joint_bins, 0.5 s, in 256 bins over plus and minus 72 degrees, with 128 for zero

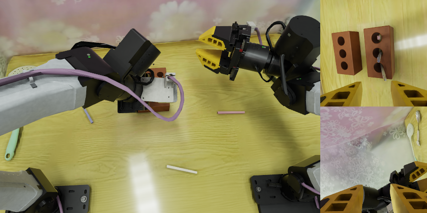R joints 19 75 31 41 -50 104, 287 -74 244, 36 93 -4, -27 7 -96, 30. L joints -48 83 58 -39 -4 47, 237 63 125, 35 -28 -89, -93 2 -37, 31. Camera -44 45 634, 43 -4 -90, -5 -100 2

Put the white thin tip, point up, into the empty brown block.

128 128 128 128 128 128 80 128 130 128 128 130 129 82
